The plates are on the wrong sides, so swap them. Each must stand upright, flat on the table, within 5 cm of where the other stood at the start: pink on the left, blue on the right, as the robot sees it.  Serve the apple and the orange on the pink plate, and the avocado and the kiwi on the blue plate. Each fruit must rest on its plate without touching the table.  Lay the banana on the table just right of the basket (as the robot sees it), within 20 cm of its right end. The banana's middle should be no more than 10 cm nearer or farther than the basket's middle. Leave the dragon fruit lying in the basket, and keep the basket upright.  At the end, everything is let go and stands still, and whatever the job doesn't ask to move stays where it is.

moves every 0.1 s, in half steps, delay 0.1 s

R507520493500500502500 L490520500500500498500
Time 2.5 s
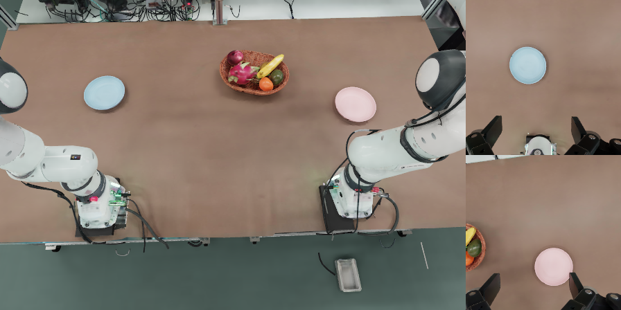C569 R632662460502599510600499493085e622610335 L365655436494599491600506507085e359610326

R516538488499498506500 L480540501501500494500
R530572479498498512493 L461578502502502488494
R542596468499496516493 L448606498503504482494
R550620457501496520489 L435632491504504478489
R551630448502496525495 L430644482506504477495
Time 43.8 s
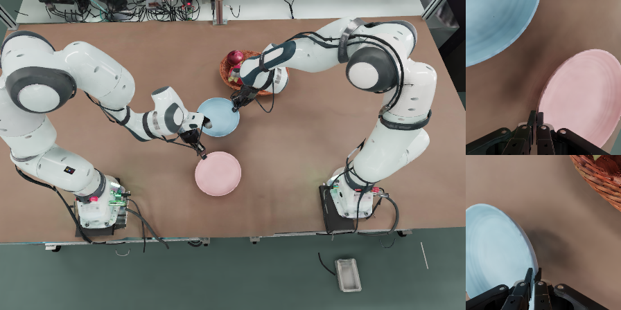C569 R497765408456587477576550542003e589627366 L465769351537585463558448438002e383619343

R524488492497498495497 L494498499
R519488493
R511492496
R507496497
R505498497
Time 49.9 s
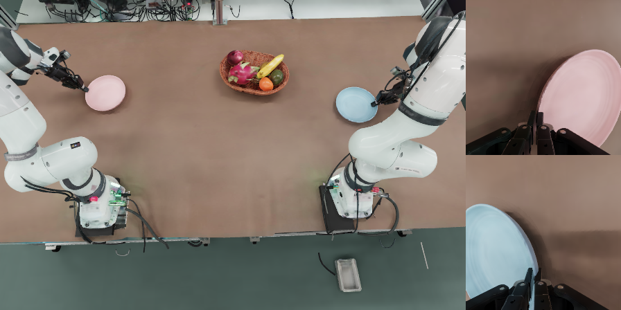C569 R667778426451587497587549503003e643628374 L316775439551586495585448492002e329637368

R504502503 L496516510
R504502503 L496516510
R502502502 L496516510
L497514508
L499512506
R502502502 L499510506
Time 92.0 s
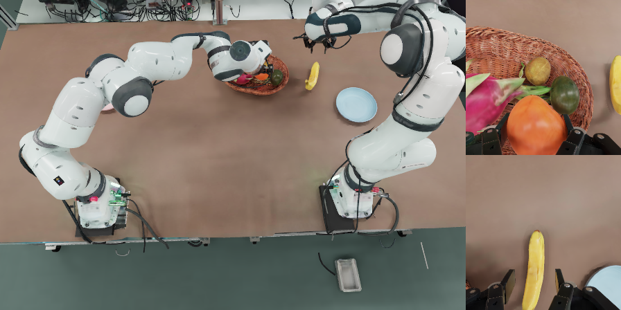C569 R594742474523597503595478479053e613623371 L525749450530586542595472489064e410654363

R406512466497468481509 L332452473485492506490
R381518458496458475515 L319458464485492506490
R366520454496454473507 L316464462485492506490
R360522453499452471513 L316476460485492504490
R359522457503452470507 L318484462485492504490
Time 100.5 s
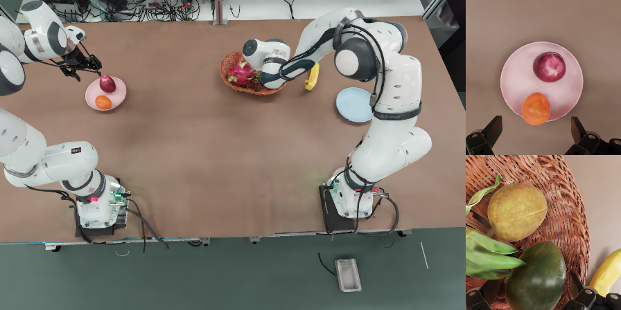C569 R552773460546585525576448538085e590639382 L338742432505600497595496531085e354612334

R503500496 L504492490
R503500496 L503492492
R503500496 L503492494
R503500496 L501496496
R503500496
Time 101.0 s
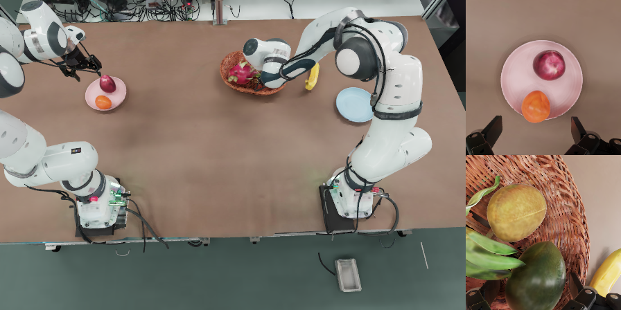C569 R552773460545586525577448538085e590639382 L339741431505600498595496531085e354612332

R503500496
R503500496
R503500496
R503500496
R503500496
R503500496
R503500496
hold
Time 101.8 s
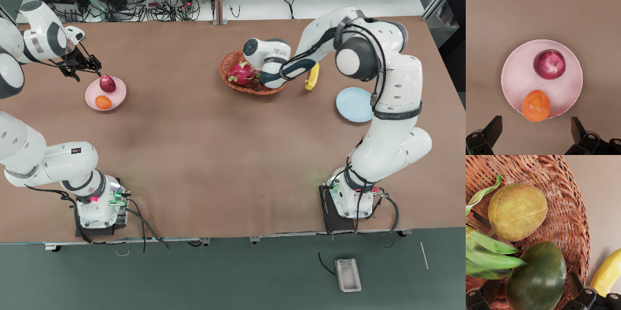C569 R552773460545586525576448539085e590639382 L338741430505600498595496531085e354612332

hold
hold
hold
R500498500500500498460
R502498500500500498460
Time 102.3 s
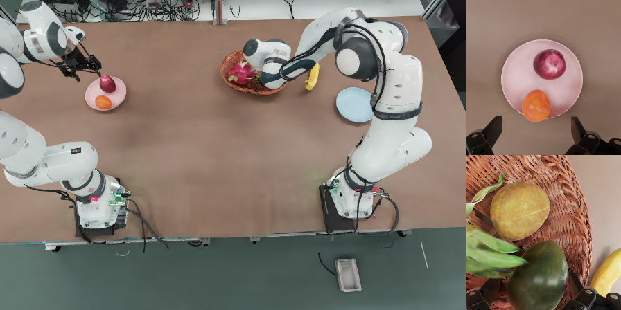C569 R552773460546586525576448539085e590639382 L338741430505600498595496531085e354612332

R502498500500500498460
R498502500500500500460
R498502500500500500460
R498502500500500500460
R504482501500500500460
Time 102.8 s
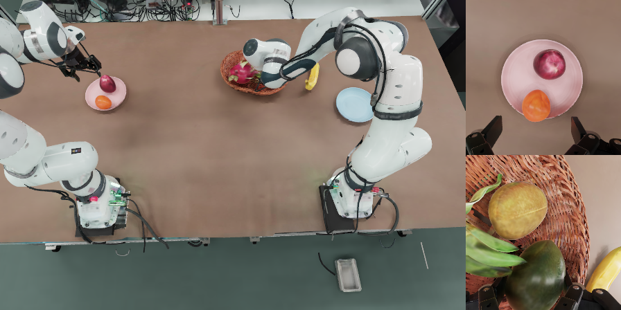C569 R553773460546585525576448538068e591638381 L338741430505600498595496531085e354612332

R510462502
R518440501
R522422500
R525402494
R526390488
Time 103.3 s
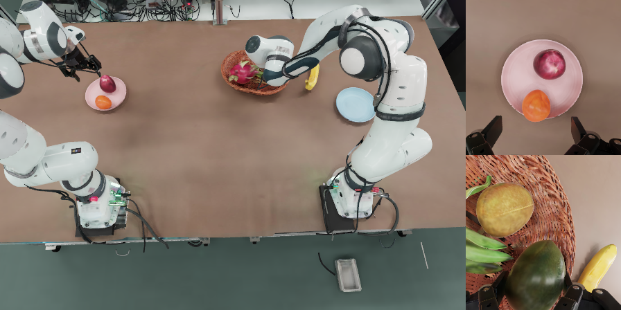C569 R557766461547585525576447538067e593634378 L338741430505600498595496531085e354612332

R525394484
R521406481
R509436483
R498462488
R489482492
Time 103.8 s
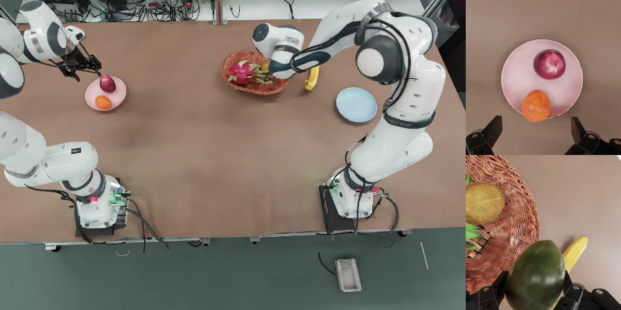C569 R562751459548584526575446537067e598626371 L338741430505600498595496531085e354612332

R487490496
R484492499
R484490501
R482490501
R482488501
R482488501
R482488501
R482488501
R482488501
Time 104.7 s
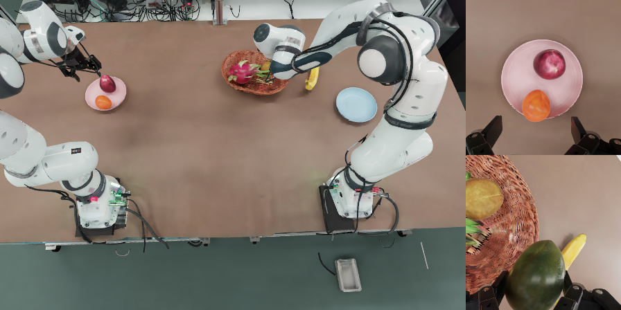C569 R562752458548584525575446538067e598626370 L338741430505600498595496531085e354612332

R485488506
R489488508
R493492507
R495496505
R495498505
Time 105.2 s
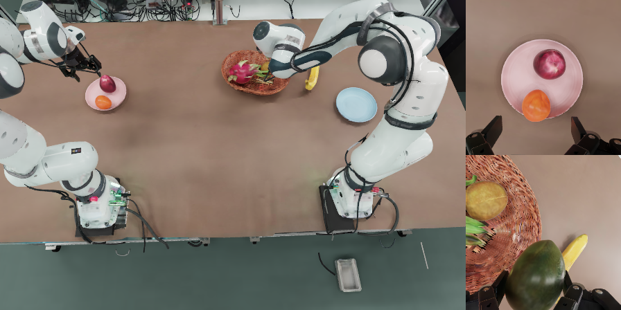C569 R561750458546585525576447538067e598625370 L338741430505600497595496531085e354612332

R495498505
R495498505
R495498505
R495498505
R497498506
R497500504
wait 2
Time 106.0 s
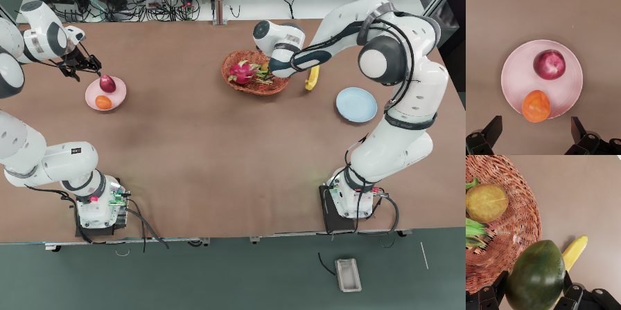C569 R560750458546585525576448538067e599625369 L338741431505600498595496531085e354612332

hold
R517492493497500504490
R536480488495500505490
R571458475492502511490
R598440461490502515490
R628436446489502520490
R650440435488500522490
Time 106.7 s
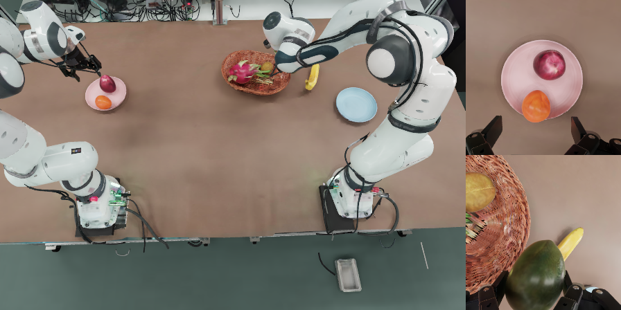C569 R571744456541590516580456541067e605620363 L338741431505600498595496531085e354612332

R664470427490500523490
R669496422490502523490
R665524422490502523490
R661538423488504522490
R656542428488504524490
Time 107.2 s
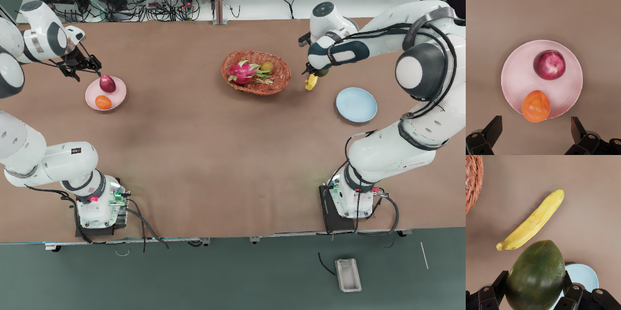C569 R603743444528596505586472544067e615612348 L338741431505600498595496531085e354612332

R653542432490504525490
R652540438490504523490
R650538437491504521490
R648536437491504521490
R648536439491504521490
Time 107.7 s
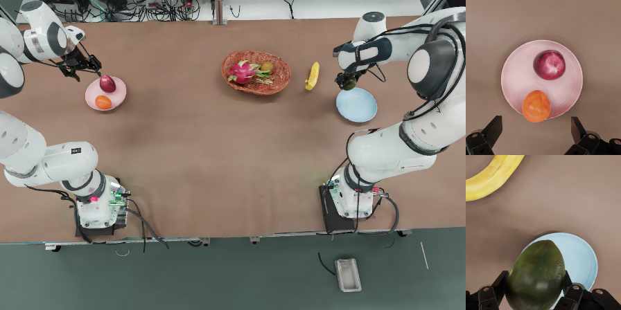C569 R633751432513599493590491543067e622611345 L338741431505600498595496531085e354612332

R632550449491504521490
R617566456491504519490
R582588471494502513490
R555604485497502506490
R529598499
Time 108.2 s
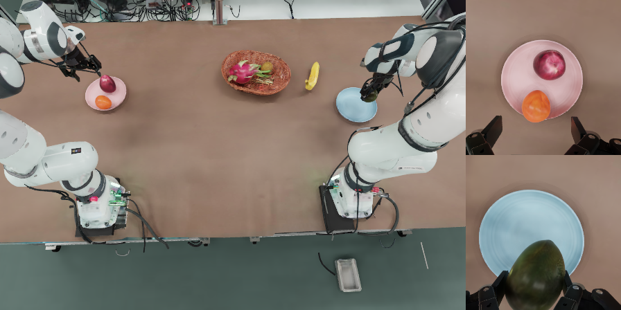C569 R655761423501599487591504542067e627613349 L338741431505600498595496531085e354612332

R513586504
R509568508
R508554511
R506534513
R506520511
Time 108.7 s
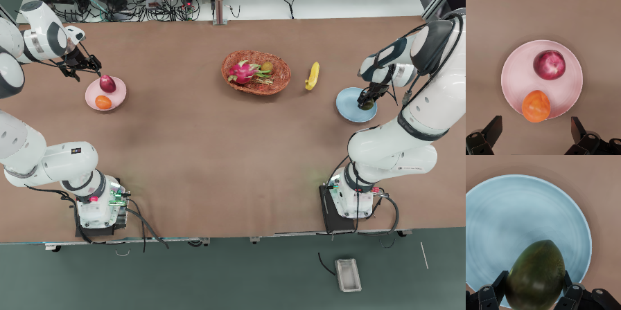C569 R656773422501599486591505541067e630617360 L338741431505600498595496531085e354612332

R504512511
R505508509
R503506509
R503506509
R503508509
R503508507
R503508507
R503508507
R503508507
R503508507
R501508504
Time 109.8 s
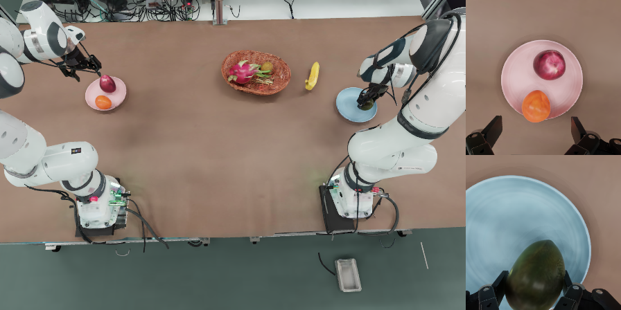C569 R656774423501599487591504541067e630618362 L338741431505600498595496531085e354612332

R502506502
R500504500
hold
hold
hold
R500500502500500500518
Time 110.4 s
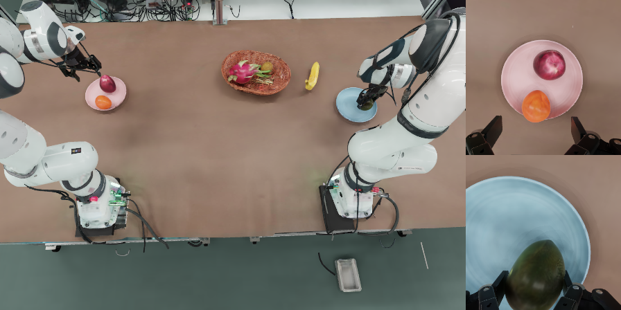C569 R656775423501599487591504541067e630618362 L338741431505600498595496531085e354612332

R500500500500500500518
R500500500500500500518
R500500500500500500513
R499478504
R497456508
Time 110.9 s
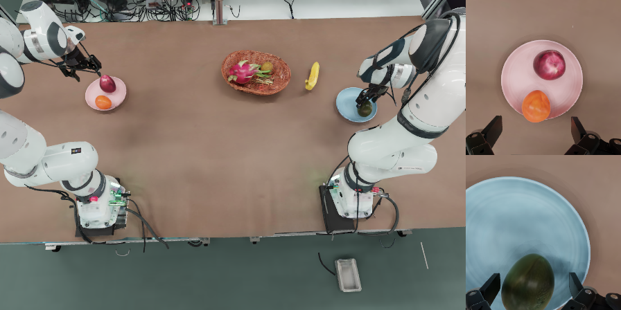C569 R656775423501599487591504541085e630618362 L338741431505600498595496531085e354612332

R475430518498508500500
R452408523496516501500
R409400536493532505500
R375402546493544507500
R352412553490552509500
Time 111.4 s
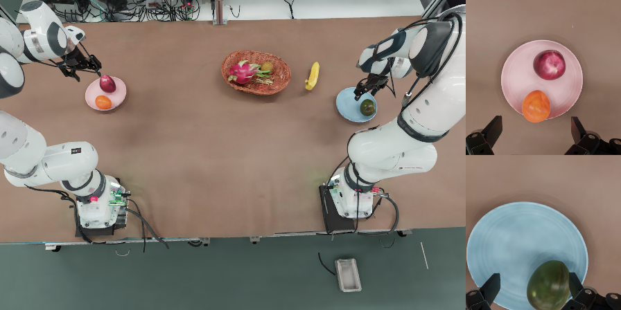C569 R646763430497599486595507530085e627616358 L338741431505600498595496531085e354612332

R345424556489554508500
R345436558486556510500
R348444560484558510500
R352452563484560510500
R351462567485560508500
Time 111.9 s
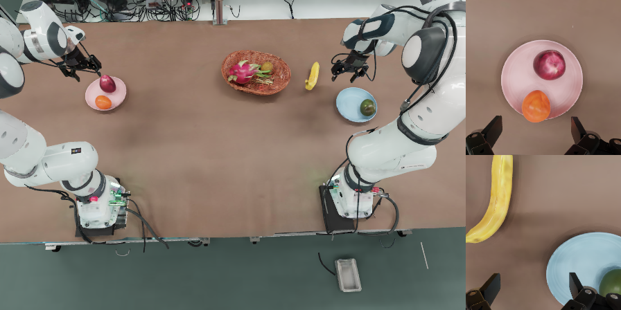C569 R615751443484597484599515494085e621615357 L338741431505600498595496531085e354612332

R351474571484558510500
R346482572486558510500
R346490574488558512500
R346496574490560513500
R347502578492560511500
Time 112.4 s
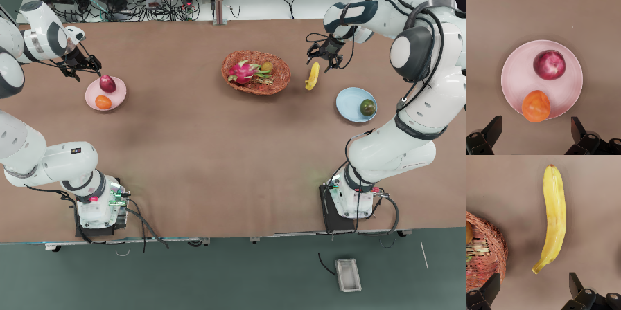C569 R584746456470594487588522458085e616619364 L338741431505600498595496531085e354612332

R347506580494560511500
R345514580494558511500
R345518582494558513500
R364540573494552511500
R384560566496546510500
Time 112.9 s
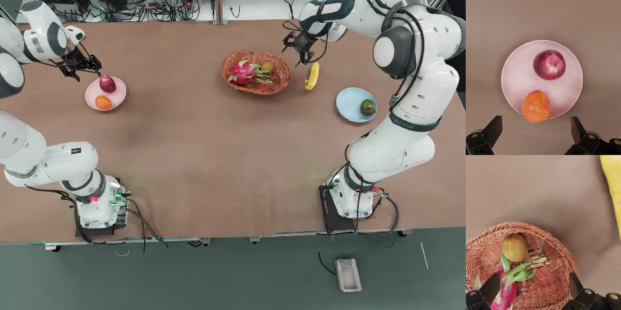C569 R554748469459591498565528430085e609625373 L338741431505600498595496531085e354612332

R424570546497530506500
R456570533495518503500
R480546521496510501500
R493518519498508502500
R495498515500506502500
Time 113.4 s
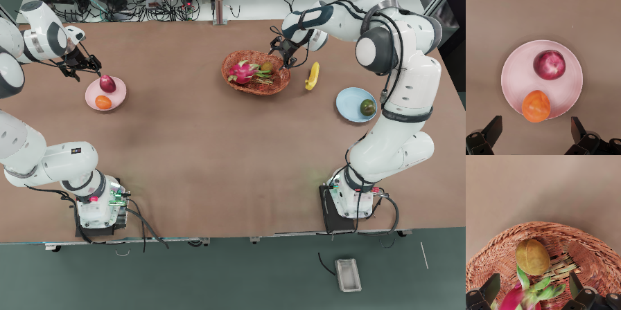C569 R545761474457590502557528423085e604632381 L338741431505600498595496531085e354612332

R496488510
R497488508
R497490506
R497490504
R499492504
R499492504
R499492504
R499492504
R499492504
R500492502
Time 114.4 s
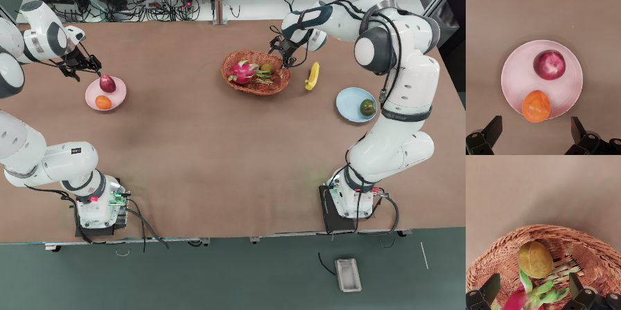C569 R544760475457590502556529422085e604633382 L338741431505600498595496531085e354612332

R500494500
R500496500
R500496498
R500496498
R500496498
R500496498
R500496498
R502496498
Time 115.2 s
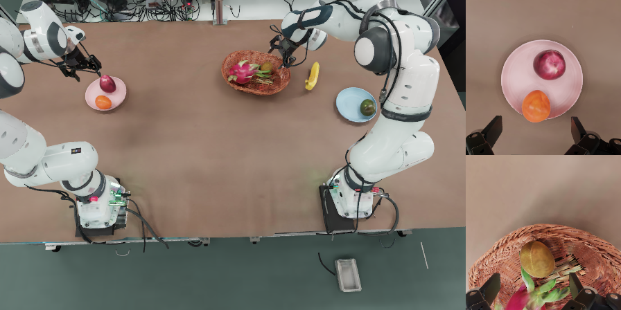C569 R544759475457590503555529421085e604633382 L338741431505600498595496531085e354612332

R502496498
R502498498
hold
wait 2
R492518499502500498500
R484538499506502499500
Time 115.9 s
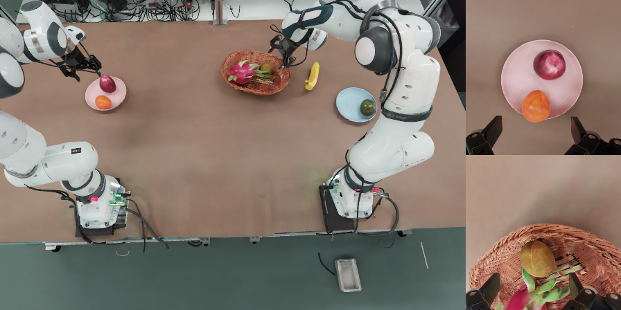C569 R544759475456590503554529421085e604634382 L338741431505600498595496531085e354612332

R476560498509502497500
R472580497509502497500
R474580498506502499500
R478572500
R479558503
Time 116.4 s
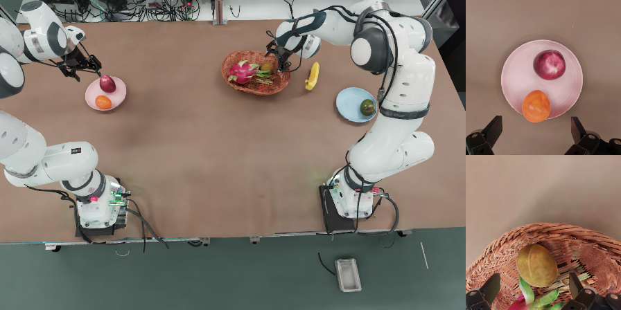C569 R540769475457590508552532421085e602637385 L338741431505600498595496531085e354612332

R481548507
R482532509
R484524510
R489518508
R490516509
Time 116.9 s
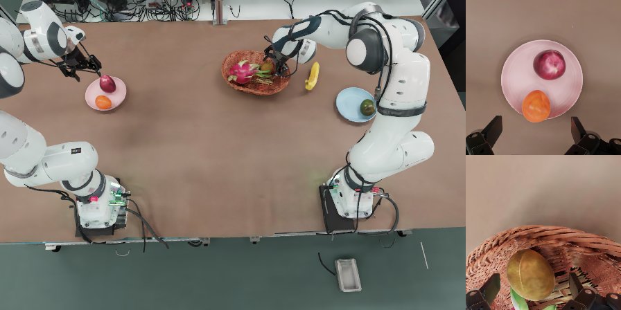C569 R538773475457590508552532421085e601640387 L338741431505600498595496531085e354612332

R491514507
R491516507
R491516505
R491516505
R491516505
R491516505
R491516505
R493516505
R497512506
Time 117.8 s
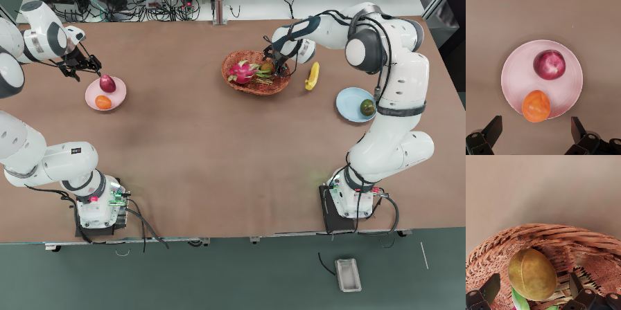C569 R537774475457590508553533422085e600641388 L338741431505600498595496531085e354612332

R501508504
R505502505
R506498503
R506496501
R504496501
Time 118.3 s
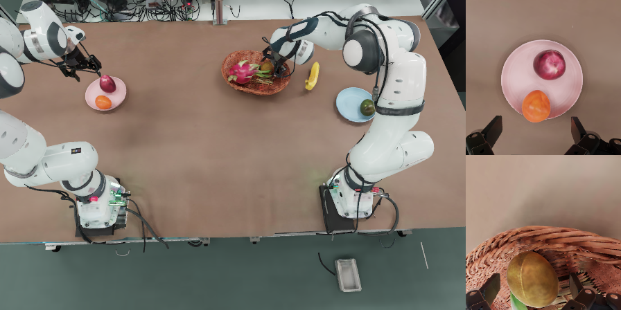C569 R537775476457590508553533422085e600642388 L338741431505600498595496531085e354612332

R504496499
R504496499
R506498499
R506496499
R506498499
R506498499
R506496499
R508496499
R512494500
R512494500
R510494500
R508494499500500500460
R509492497500500500460
R507492497500500500460
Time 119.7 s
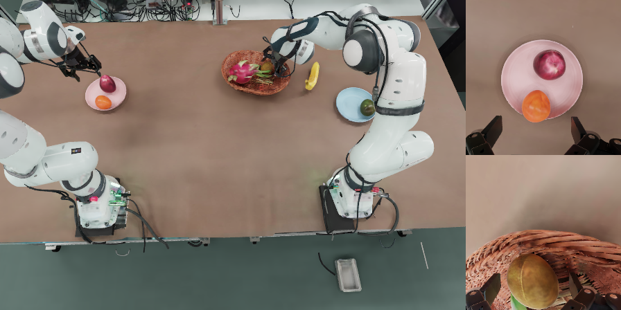C569 R537775476457590509553533422069e600642389 L338741431505600498595496531085e354612332

R507494497498500500460
R507496493498500500460
R507496493498500500460
R513478494498500500460
R519458495
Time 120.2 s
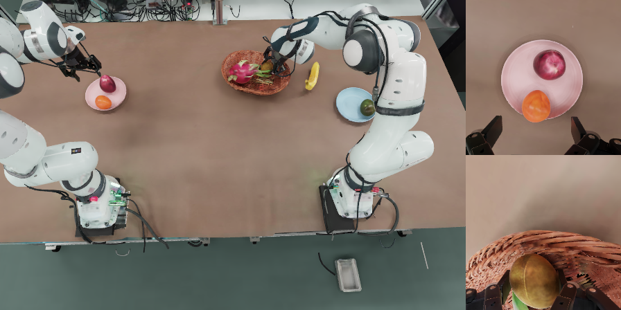C569 R537775477457590509553533422058e600641388 L338741431505600498595496531085e354612332

R527436494
R532418491
R542402480
R548394469
R549402459494500497490
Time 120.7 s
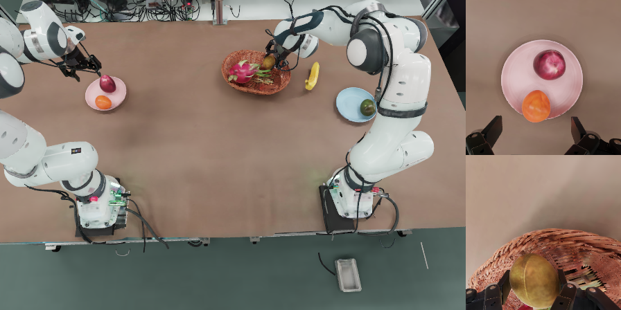C569 R540763480456589511553536423058e601637384 L338741431505600498595496531085e354612332

R550414453492500497490
R542444454492500497490
R533470459493500495490
R526488464493500495490
R521496469493500495490
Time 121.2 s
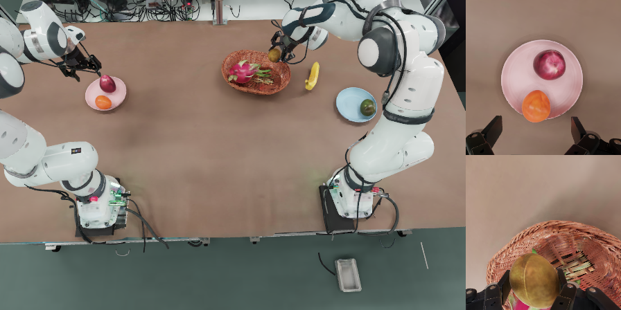C569 R543753478455589511553536423058e604630378 L338741431505600498595496531085e354612332

R521496471493500495490
R520494475493500495490
R520494475495500495490
R520494475495500495490
R520494475495500495490
R520492477495500495490
R520492477495500495490
R518490479494500497490
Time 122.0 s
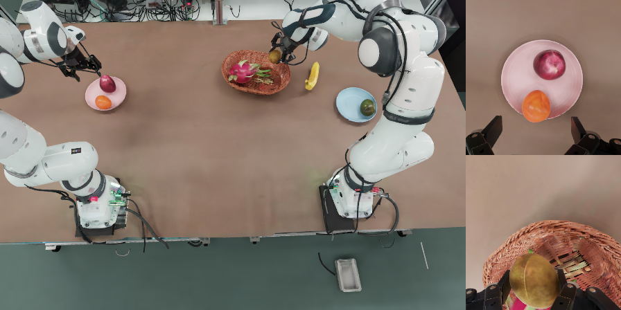C569 R544754477456589510553535423058e604630378 L338741431505600498595496531085e354612332

R515490480494500497490
R515490482
R515490482
R515490482
R515490482
R515490482
R513490484
R508492489
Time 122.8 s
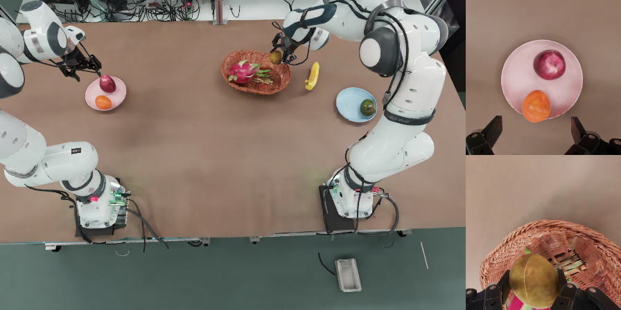C569 R546753475457590508554533422058e605629377 L338741431505600498595496531085e354612332

R503496492
hold
R498504500
R496506501
R495504503
